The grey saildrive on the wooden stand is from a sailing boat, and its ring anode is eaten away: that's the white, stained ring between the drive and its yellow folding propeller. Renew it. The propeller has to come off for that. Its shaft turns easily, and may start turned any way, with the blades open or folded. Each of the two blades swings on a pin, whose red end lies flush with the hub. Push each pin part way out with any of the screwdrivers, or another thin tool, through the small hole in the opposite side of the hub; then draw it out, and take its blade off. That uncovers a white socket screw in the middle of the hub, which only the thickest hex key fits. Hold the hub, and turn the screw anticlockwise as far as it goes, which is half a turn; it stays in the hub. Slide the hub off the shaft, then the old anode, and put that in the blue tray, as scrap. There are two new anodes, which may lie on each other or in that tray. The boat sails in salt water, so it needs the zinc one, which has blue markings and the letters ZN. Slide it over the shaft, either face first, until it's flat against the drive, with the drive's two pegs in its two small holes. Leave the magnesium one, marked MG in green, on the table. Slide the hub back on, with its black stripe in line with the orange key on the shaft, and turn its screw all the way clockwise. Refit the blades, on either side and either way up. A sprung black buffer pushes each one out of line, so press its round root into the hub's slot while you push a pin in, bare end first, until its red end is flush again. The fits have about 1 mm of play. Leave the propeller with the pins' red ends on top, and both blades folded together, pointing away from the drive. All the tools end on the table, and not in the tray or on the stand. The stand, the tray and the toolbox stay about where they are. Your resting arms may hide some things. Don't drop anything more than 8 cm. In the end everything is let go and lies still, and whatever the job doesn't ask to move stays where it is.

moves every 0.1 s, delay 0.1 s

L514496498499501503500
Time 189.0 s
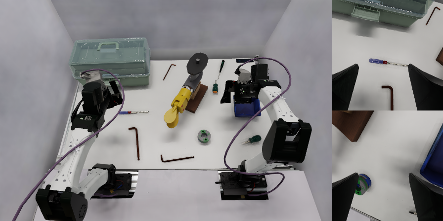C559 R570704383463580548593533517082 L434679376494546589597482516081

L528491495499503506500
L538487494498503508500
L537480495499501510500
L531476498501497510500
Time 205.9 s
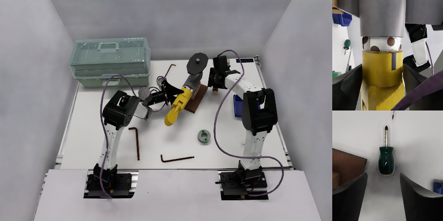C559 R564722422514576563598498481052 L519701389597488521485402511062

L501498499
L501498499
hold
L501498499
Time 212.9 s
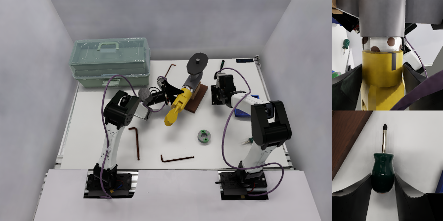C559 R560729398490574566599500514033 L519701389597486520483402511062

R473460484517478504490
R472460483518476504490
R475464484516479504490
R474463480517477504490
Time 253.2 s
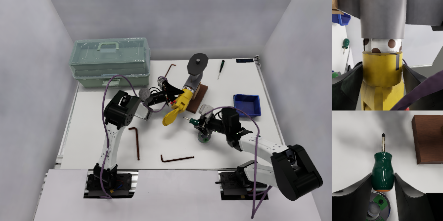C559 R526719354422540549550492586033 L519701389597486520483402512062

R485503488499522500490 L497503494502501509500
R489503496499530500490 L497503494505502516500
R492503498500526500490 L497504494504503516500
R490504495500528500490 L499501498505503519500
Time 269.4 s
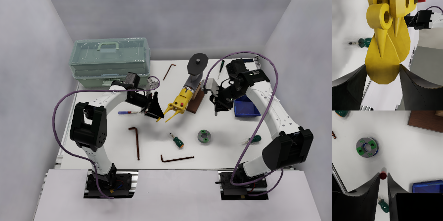C559 R551692360452587512527502596011 L490703359587548486540416464051

R538520485493504483490 L484508486504502507490
R532517488494504486490 L489505489505503506490
R533520490493505484490 L487507497508502509490
R534524491493506482490 L484510504511501512490
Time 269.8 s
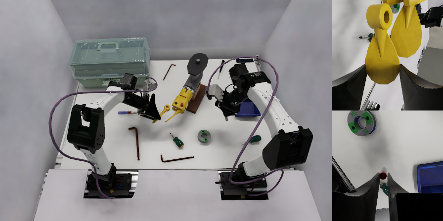C559 R561698357467594508531502595011 L486707360583555489547422459051

R527520492493506486490 L486507504509501510490
R526526494492506484490 L485507512512501511490
R525529498492507482490 L485507519516501512490
R524538500490509479490 L486508528520501514490
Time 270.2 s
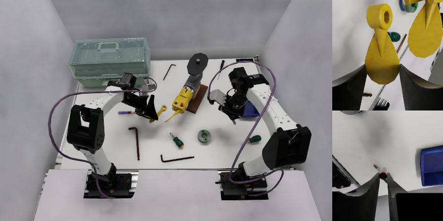C559 R570704355485599503534502594011 L482711364575566496557433452051

R520543504491510477490 L488510534521501516490
R511544509493510478490 L490511539521501517490
R502546512495510479490 L492512543521501517490
R499533511498509486490 L495513531515501513490
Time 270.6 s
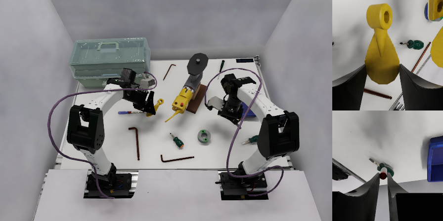C559 R574718356507599493539504592011 L477713376563576514567455441051

R498531509499508490490 L497517530513501513490
R497530506501508493490 L498517533513501513490
R496528503500506495490 L500514532512502512490
R496528500499505497490 L501513536513502512490
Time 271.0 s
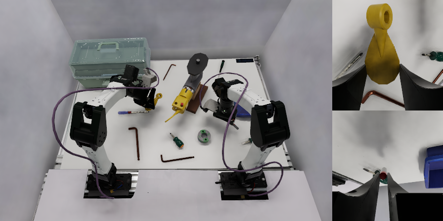C559 R574727359516598492543501590011 L476717387553581525573472438051

R496523500500504499490 L502513538513502513490
R497519500501504500490 L502512537513502512490
R497519499500504500490 L503516539513502512490
R497519499500504500490 L503520538513501512490
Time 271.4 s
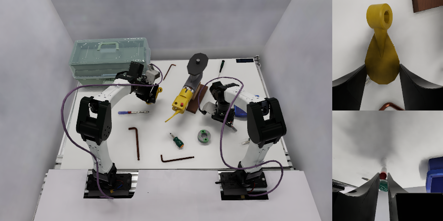C559 R574731360517598492543500590011 L475720397544583534576486436051

R497516498499504500490 L503517530511502510490
R497513497499503500490 L504521523509502508490
R495512496498503501490 L504525517507502506490
R495512496498503501490 L504527512505502504490
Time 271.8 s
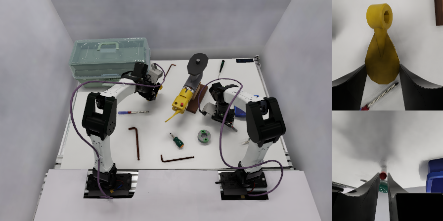C559 R575733360519598493544498590011 L475725406536583543577499436051

R495512497498503502490 L505531506503503503490
R495512496498503502524 L504529499500503502490
R495511497498503502524 L504528494499504502490
R494510496498503502521 L504523491498504502490
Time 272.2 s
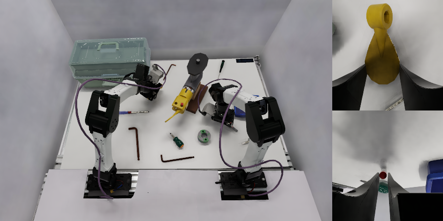C559 R575735360519598493544498590033 L475731411534581547578504437051

R495503497499503502500 L504520490498504502490
R495483499 L504517489497504502490
R494467500 L504515489497504502490
R495466500501500501500 L503516488496504502490
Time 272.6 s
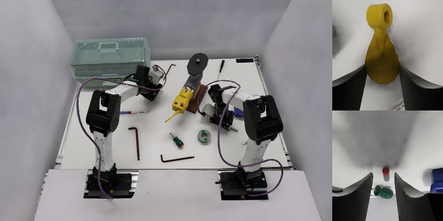C559 R574736359518598491546500589034 L475732412534581548577505437051

R488457504504499505500 L503516488496503502526
R482452504506499509500 L502515488496503501526
R483457504505499508500 L501511491497502501524
R476458505507498511500 L500505495
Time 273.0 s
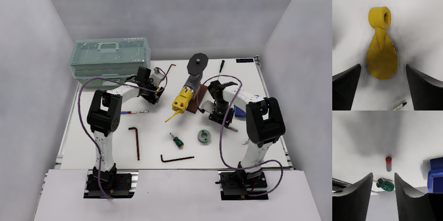C559 R569727361512599494546500589034 L476736409534583545576504435076

R470461503507498514500
R470464502507498514500
R462458506510498518500 L498485496
R457454508512498522500 L494471494499500499500
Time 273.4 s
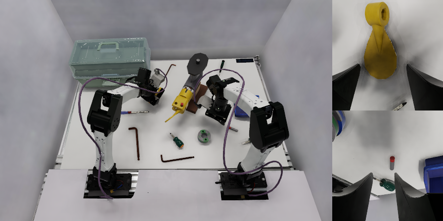C559 R561720361501600499545500590034 L476736409534583545575504435076

R451450509513498525500 L495461487496501496506
R447447510514498527500 L498450482494501493506
R448449509514498526500 L503444480493502488500
R450452509513497525500 L505445480492502485500
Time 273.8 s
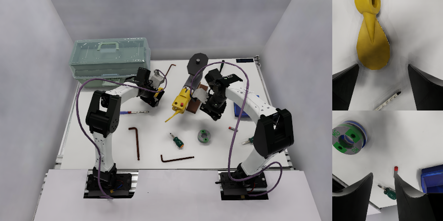C559 R548709363479597508543501590034 L475732403537585537574498433081

R458458509512498521500 L506454481491502486500
R458457512513498522500 L507460476488502485500
R457454514515498523500 L509462473486502484500
R460454514515498522500 L509462475487501485500
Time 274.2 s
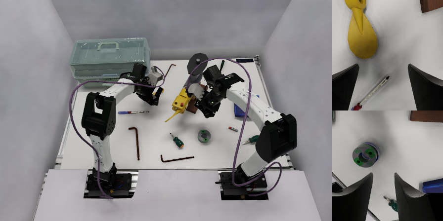C559 R538702363464592513542503591034 L477726397547584527571482432081

R457450515516498523500 L509459474487501484500
R455448516517498524500 L510455474487501483500
R458450515516498522500 L509456475489501484500
R457448515517498523500 L509455474488501483500
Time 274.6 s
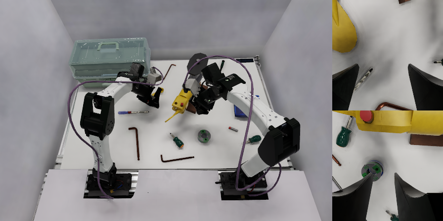C559 R529696365451585519540503591034 L479723391555582515567467434081

R456445515517498524500 L510455472487501482500
R459447514517498523500 L510457475488501484500
R461452513516498523500 L510455471486502482500
R463458513516498522500 L512452468484502481500
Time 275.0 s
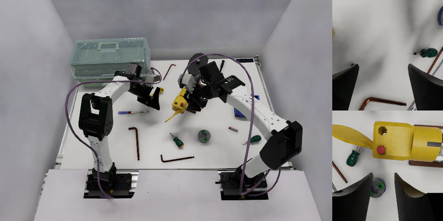C559 R518688367436573526539501592034 L482718383566575503560450438081

R471477510514498518500 L512449463481503478500
R479495507511498514500 L512448461480503477500
R486496506509498510500 L514447459480503477500
R490486508509499509500 L514448459480504477500
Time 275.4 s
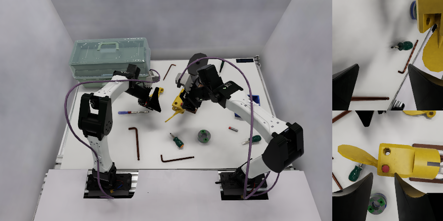C559 R513691367430565529539502592034 L485711374577562489549430448081

R490476509510498508500 L511454468486503482500
R491475508510498508500 L513460469487502484500
R493477506509498507500 L516466472489502486500
R494479504508498506500 L515469474490502487500
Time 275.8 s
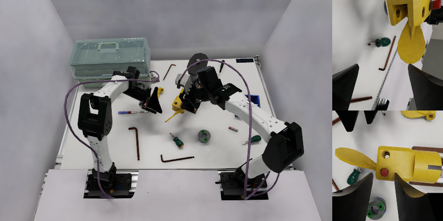C559 R511689369428562531539500592034 L488706367584550480538419455081

R496482502506499504500 L517474478492501490500
R498487501504499503500 L515478483494500492500
R499494501 L514480487496499494500
L513480490497499494500
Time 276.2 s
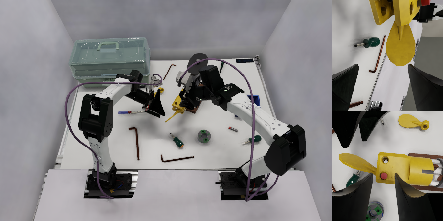C559 R510685369425557533538497592034 L492705362586545475534415460081

L512480492498499494500
L511481492498499494500
L510482492498499495500
L509481493498499495500
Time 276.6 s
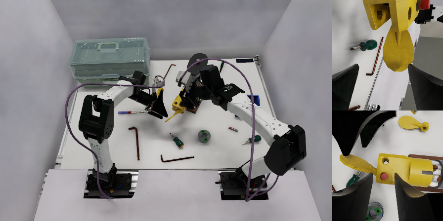C559 R510685369425557533538497593034 L495706361586544475533414461081

L507479494498499495500
L504479494498499495500
L502479494498499495500
L501479493498500495500
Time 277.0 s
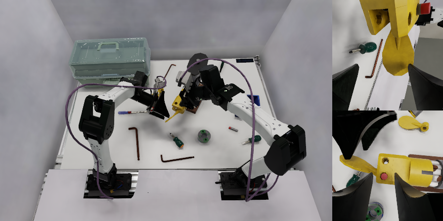C559 R510685369425557533538497593034 L497706361587544476533414461081

L501479493498500496500
L501479493498500496500
L501481494499500496500
L501486495499500497500
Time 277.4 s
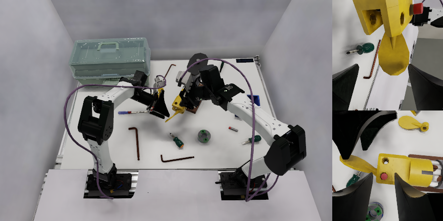C559 R510685369425557533538497593034 L497702361588542477530413460081

L500494496
L500501498
L499504499
L499504500
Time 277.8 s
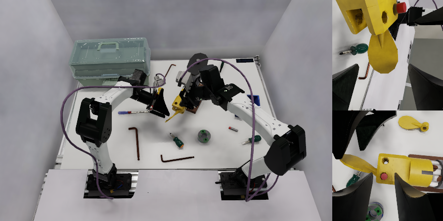C559 R510685369425557533538497593034 L497700360589540476529413461081

L500504500
L500504501
L500504501
L500504501
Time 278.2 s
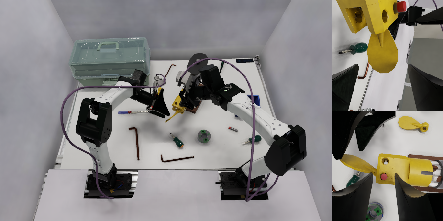C559 R510684369425557533538497593034 L497700360589540476529412462081

L500504501
L500504501
L500504501
L500504501
L500503500
L500503500
L500503500
L500502500
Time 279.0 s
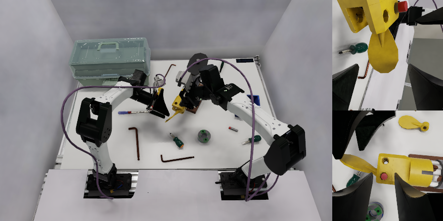C559 R510685369425557533538497593034 L497700360589540476529412462081

hold
hold
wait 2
R501506501501498500500 L506504498498499502500
R502510501501497501500 L511508497497499503500
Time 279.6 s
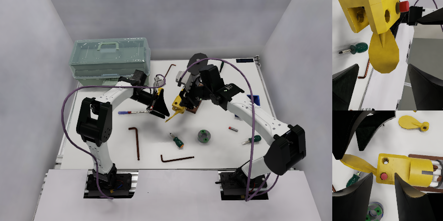C559 R510685369425557533538497593034 L497701360588540475529412463081

R501511500500496501500 L512508498497499503500
R500514499500496501500 L512508501498498502500
R501517499499496501500 L510507504499497502500
R502519499499496502500 L509508504498497502500
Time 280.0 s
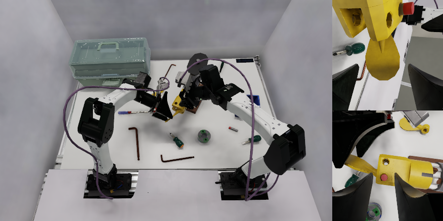C559 R510686369423557531534495594034 L501703357588540473531411467081

R502518500499496502500 L510507504499498502500
R502515500499497502500 L508506505
R501511500500497501500 L505502505
R501510499 L502497504501498499500
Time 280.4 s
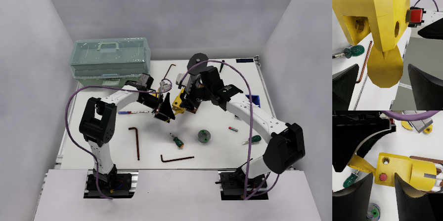C559 R510688369422556529532496595034 L503704357587540472532410470081

R501510499 L501493504
R501510499 L501494504502499498500
R502510499 L501493504503500498500
R502509499 L501493504503500498500
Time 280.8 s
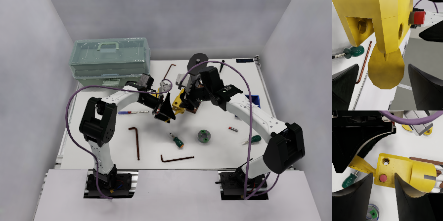C559 R510689369422556528531495595034 L504705357587540473532410471081

R501505499 L501493504503500498500
L501493504503500498500
L500493504503500498500
L501493504503500498460
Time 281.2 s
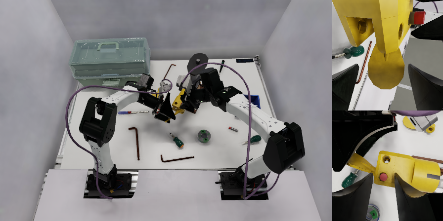C559 R510690369422556527530496595034 L504705357587540473532410471081

L501493503503500498460
L501493503503500498460
L501494503503500499460
L501494503503500499460
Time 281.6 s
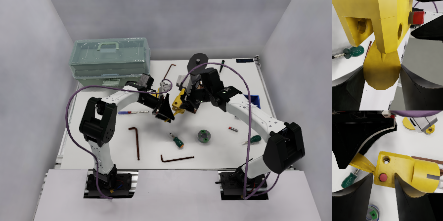C559 R510690369421556527530496595034 L504705357587540473532410471053

L501494502503500499460
R500499499499500500466 L501494503503500499490
R500500500499500500466 L501494503503500499490
R500500500500501500479 L501494502503500499490
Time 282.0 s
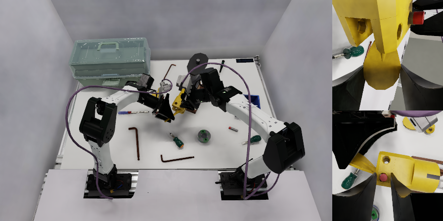C559 R510690369421555527530496595012 L504704357587540473532410471053

R500500499500500500490 L501495502503500499490
R500500499500500500490 L501496502
R500500499500500500490 L501496502
L501496502
L501496502
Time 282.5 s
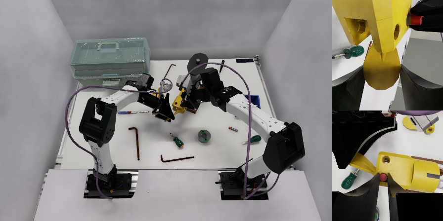C559 R510690369421555527530496595012 L504704357587541473533410470053

L501497501
L501497501
L501497501
L501497501
L501497501
L501497501
R499495500 L501497501
R498490499 L501497501
R498482499 L501497501
R498474500 L501497501
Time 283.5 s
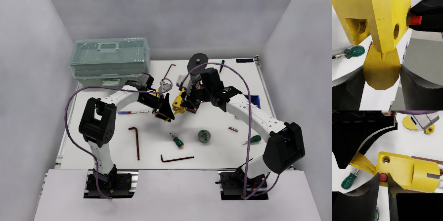C559 R510690369422556528531496595012 L504704357587541474533411469053

R499466500 L501497500
R497461500
R497459500
R496460500
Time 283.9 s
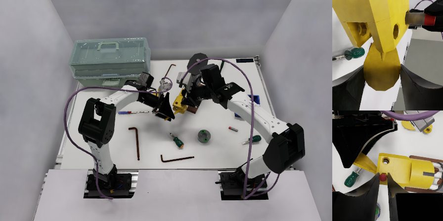C559 R511683369422556528531496595011 L504703358588541474532411468053

R508477491501496497490
R519493482501493492490
R527506475501491488490
R532506469504487485490
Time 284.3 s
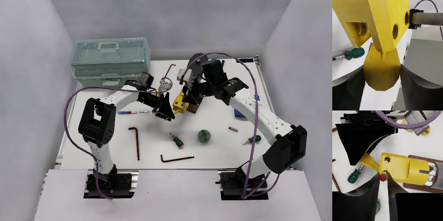C559 R513681366424560524527495596011 L504703358588541474532411468052

R537506467505486483490
R532507474504488485490
R534513473504487483490 L498497501502500498490
R536518473504486481490 L496493503504500497490
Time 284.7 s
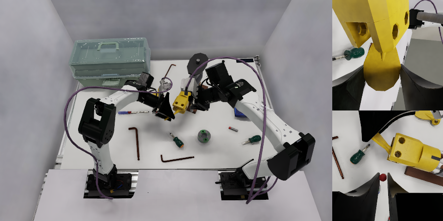C559 R521681357429568518513488598011 L504703358588541474532411468052

R531515478504489483490 L497493502505500497490
R534515478505488482490 L492494491504500497490
R536516477505487480490 L487496479503500498490
R540521473505484477490 L477501469502500501490
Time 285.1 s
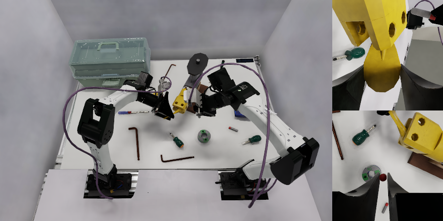C559 R528686352436576513501484599011 L503702358588540476531411465052

R542523471505483475490 L469506464499499505490
R542524472506482475490 L461515470500498509490
R541525472506481474490 L456526475500497514490
R539524476506482475490 L449540480500495520490
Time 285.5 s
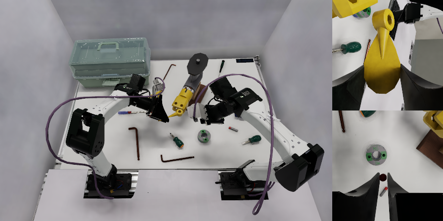C559 R539694343453588508481481596011 L495696352591538482526416452052

R536522480506483477490 L444548482499494524490
R531517485505486480490 L446547483499494525490
R530517486504487480490 L444545483500494526490
R530517487504487480490 L443545481501495527490
